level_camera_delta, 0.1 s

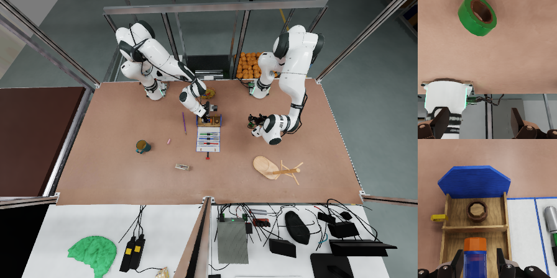R -24 981 533, 47 88 -1, -4 1 -100, 44. L 357 890 523, -7 54 84, -100 -3 -6, 76. Camera 1039, -2 94 33, 100 2 0

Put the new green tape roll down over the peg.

R508469506500500510501 L487505459499517498500
